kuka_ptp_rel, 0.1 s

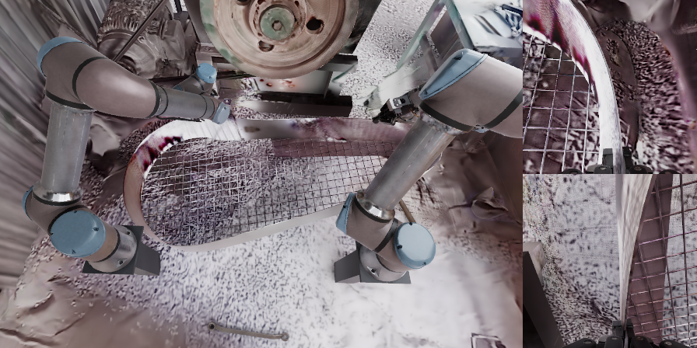R joints 57 -59 106 -122 -63 243, 580 -522 496, 7 50 -86, -99 15 1, 5. L joints 56 -46 95 -129 -71 45, 628 289 411, 5 35 -94, 98 16 11, 10. Camera -168 -29 1447, 44 -1 -90, 3 -100 2

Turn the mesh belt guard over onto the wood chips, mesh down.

R: PTP_REL {A1 0.09, A2 0.16, A3 -0.22, A4 0.14, A5 -0.07, A6 0.14}
R: GRIP(0.2)
L: PTP_REL {A1 0.06, A2 0.05, A3 0.05, A4 -0.13, A5 0.01, A6 0.06}
L: GRIP(0.0)
